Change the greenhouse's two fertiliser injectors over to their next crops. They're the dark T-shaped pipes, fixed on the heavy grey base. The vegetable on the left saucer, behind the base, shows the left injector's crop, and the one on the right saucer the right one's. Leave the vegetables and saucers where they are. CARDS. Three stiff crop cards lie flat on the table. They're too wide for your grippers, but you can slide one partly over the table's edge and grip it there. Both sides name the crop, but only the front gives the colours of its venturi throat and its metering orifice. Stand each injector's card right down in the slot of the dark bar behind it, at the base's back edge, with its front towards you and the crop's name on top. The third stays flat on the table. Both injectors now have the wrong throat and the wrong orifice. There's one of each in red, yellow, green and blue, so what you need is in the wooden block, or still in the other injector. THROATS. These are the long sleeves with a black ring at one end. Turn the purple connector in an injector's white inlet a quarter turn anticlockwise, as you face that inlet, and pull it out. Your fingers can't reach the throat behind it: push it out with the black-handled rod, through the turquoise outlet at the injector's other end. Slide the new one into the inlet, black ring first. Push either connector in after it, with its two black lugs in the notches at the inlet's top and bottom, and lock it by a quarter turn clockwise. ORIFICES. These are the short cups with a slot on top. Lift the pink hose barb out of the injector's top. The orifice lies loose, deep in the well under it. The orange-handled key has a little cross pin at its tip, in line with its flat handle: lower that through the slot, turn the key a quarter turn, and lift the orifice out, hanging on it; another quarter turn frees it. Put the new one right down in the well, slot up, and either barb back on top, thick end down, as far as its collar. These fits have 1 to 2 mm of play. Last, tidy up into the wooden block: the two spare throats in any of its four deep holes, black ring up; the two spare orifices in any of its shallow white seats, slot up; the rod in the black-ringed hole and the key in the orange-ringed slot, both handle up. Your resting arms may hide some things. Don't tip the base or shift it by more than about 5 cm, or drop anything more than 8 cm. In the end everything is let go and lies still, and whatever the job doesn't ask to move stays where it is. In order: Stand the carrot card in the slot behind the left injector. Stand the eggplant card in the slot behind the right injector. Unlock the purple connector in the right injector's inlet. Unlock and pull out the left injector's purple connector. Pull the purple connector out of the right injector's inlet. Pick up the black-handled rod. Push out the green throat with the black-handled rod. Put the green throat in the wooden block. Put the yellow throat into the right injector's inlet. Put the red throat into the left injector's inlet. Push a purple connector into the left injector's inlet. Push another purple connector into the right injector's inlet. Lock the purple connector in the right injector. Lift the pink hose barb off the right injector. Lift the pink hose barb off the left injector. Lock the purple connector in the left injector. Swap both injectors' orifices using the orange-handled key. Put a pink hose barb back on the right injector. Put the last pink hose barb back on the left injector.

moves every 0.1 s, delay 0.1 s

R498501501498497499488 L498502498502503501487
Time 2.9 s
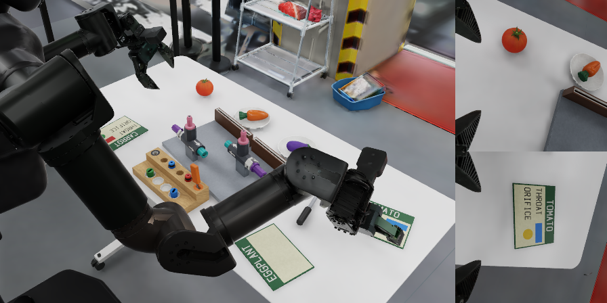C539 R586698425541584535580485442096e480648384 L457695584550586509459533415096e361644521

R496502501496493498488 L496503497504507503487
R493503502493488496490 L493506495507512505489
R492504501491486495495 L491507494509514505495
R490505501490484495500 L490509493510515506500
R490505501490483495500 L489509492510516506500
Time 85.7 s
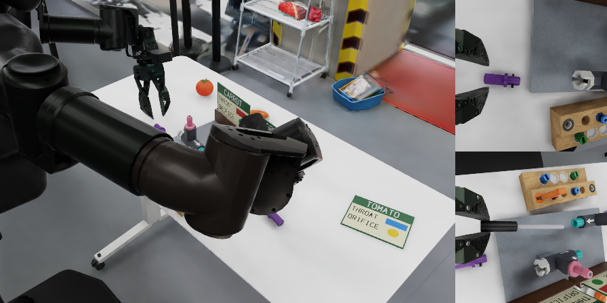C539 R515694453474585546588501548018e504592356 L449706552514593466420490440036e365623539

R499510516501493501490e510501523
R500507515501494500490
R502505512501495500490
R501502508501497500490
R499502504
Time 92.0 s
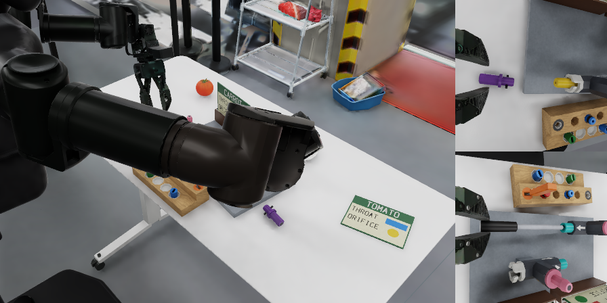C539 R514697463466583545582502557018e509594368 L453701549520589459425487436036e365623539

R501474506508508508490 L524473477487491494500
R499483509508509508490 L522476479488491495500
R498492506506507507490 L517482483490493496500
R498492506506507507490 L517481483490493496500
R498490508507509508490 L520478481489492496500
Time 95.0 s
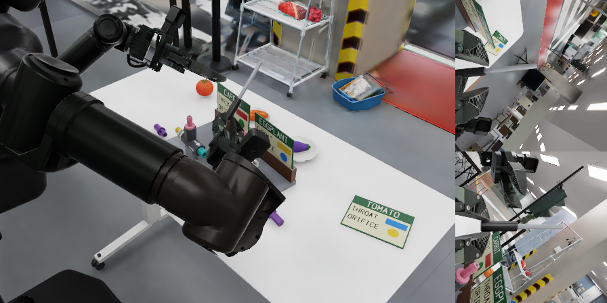C539 R505660491504495600579561500018e503612363 L503643504585511449467437430036e376650510

R490488513510509512490e499521522
R490489512509508511490e498520522 Le495496508
R491493509505505507490 Le494495510
R493494507504505506490 L500502500
R496492507505505505490
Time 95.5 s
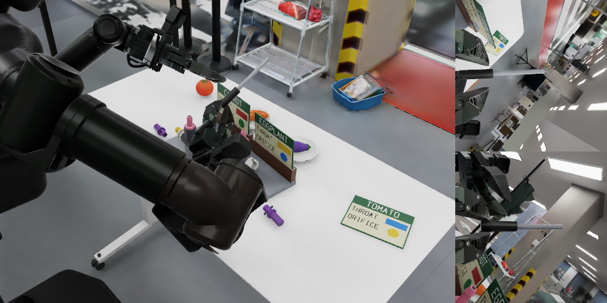C539 R503654496524483596566575497018e502622372 L503644504585512449467437430036e374649512

R492494507505503505490
R496495505504504505490
R497497504503503503490 Le494495509
R496496505503502503490 Le494495510
R497495504503503504490 L499502501
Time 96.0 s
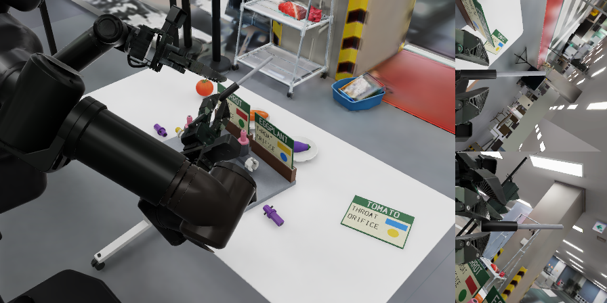C539 R501651499530478593561579499018e500627376 L503643504585511448466436431036e374649513

R497495504503503503490
R497497503e494509500
R498499501e495505497
hold
hold
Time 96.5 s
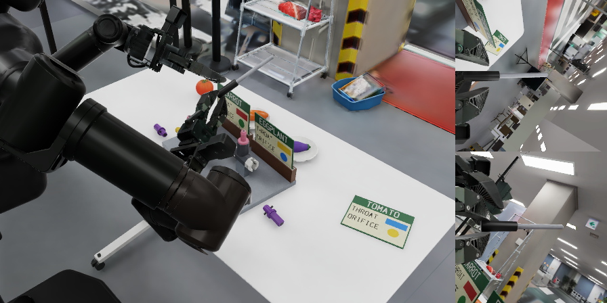C539 R500650500534477591558582499018e498630378 L503643504585512448466437430036e373648514

hold
hold
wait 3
L506501497499500501500
L511501495498499501500
L508499494
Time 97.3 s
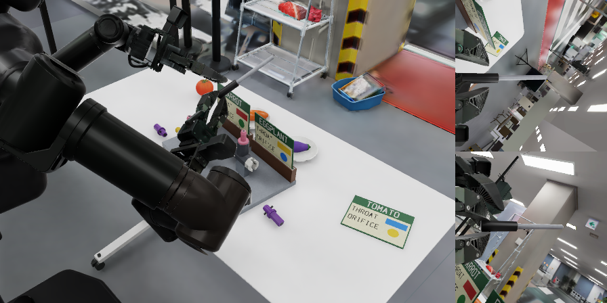C539 R500650500534477591558581499018e498630378 L505644504585512449468436431036e374648514

L507500494
L508500494
L508500493e502496505
L507500495e500495507
L505503497
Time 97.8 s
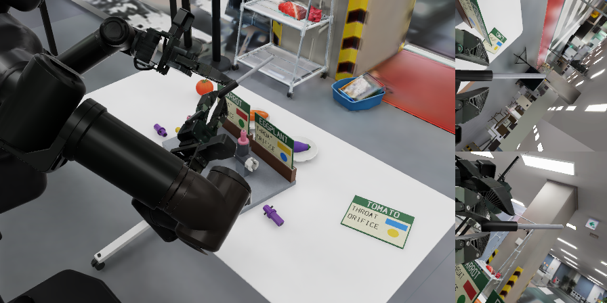C539 R500650500534477591558581499018e498630378 L508644501585511449468435431036e377648514

L506501496
L507500495
L505500495
L502500498500500500464e499498504
L501500499500500500464e498497505
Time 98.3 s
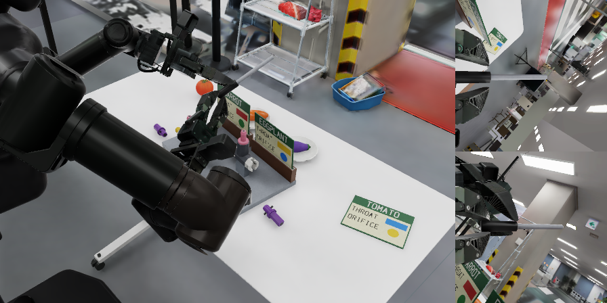C539 R500650500534477591558581499018e498630378 L511644499585511449468435431026e378647514

L500501500500500500474
L500500500500500500483
L500500500500500500483
L500500500500500500483
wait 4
R500500500500500500519
R500500500500500500519
R500500500500500500516
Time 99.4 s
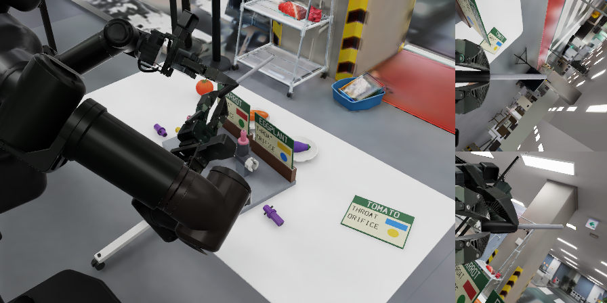C539 R500650500534477591558581499024e498630378 L511644499585511449468435431018e377647515

R500500500500500500507
hold
hold
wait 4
R496502491
R493505482
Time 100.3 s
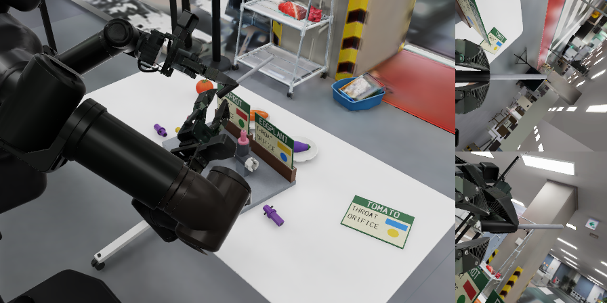C539 R500650499534476591558581500035e498630377 L511644499585511449468435431018e377646516

R491509477 L497506504504501501490
R492509477 L494512507507502502490
R495506486e492503485 L491519513512504503490
R499504495e493504489 L489525516516506504490e494482523
R502502499 L488527520517507504490
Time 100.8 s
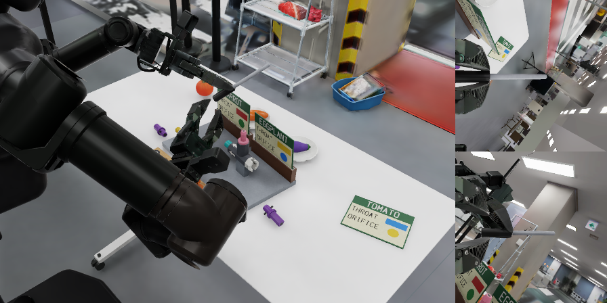C539 R496652491533476591558581500035e496630371 L507652504582523447466445424018e376642521

R501502499 L488527520517507504490
L488528520517507504490
L487527519517509504490
L487528519517509504490
Re495503494 L488527520517509504490
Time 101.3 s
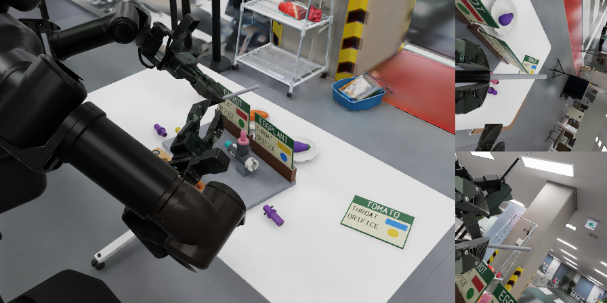C539 R497652491534476591558581500035e495631370 L501665513572543446458465416018e374634530

Re494504493 L487528519516510505490
L487527520515511504490
L488527520515511504490
L487528521515511505490
L487527520514512505490
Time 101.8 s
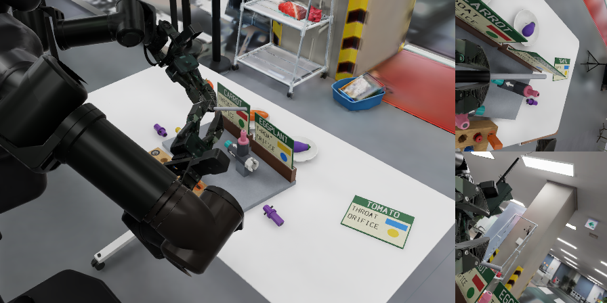C539 R497652491534477591558581499035e494632369 L494680522558563448443485419018e376627534

L487528521513513505490
L488527518512513504490
L491523515510511504490
L493517511508508503490
Re496503495 L495512509506507502490
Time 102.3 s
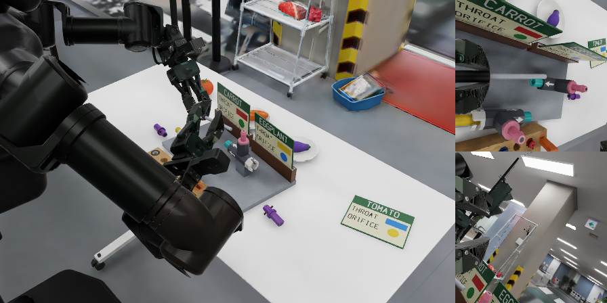C539 R497652491534477591558581499035e493632368 L488693532542578452428496431018e382623535

Re495503495 L495511507505506503490
L496510506504505502490
L498507504503505501490
L497507504503503502490
L501504499502502501490
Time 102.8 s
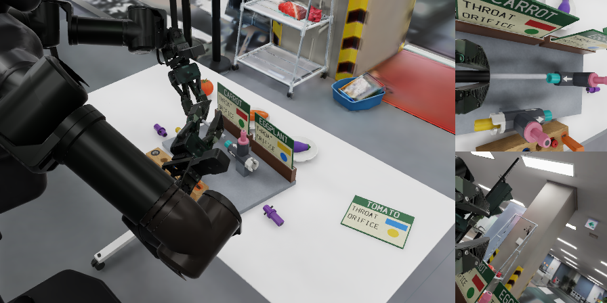C539 R497652491534477591558581499035e493632367 L485698535534583455422499438018e385622535

L504503495501502500490
L505503494501502500490
L504502494501502501490
L503501497
hold
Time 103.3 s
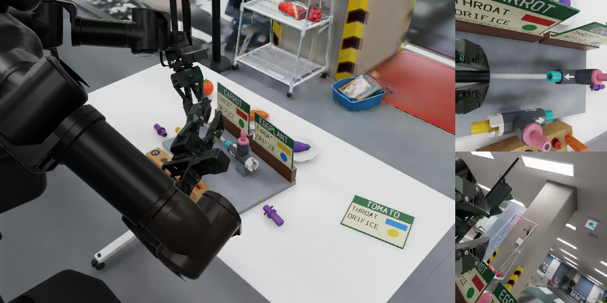C539 R497652491534477591558581499035e492632367 L487700534532584456420499440018e388622534

hold
hold
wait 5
L501500497
L503499495500500499490
L504500495
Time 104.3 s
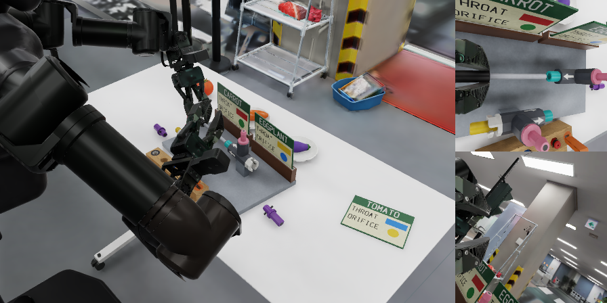C539 R497652491534477591558581499035e492632367 L488700533532584456419500441018e389622533

L503501495
L503501495
L503501495
L502501497
L501500498
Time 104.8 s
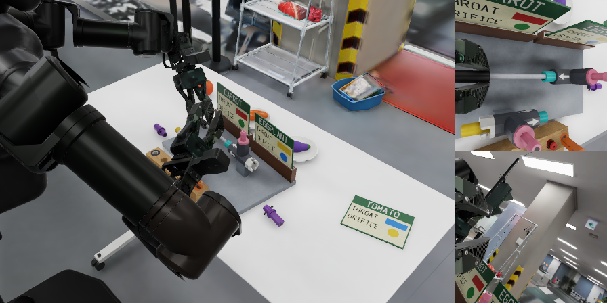C539 R497652491534477591558581499035e492632367 L489700531532584456419500441018e389622533

hold
hold
L504501493
L509501487
L512500481
L513500481
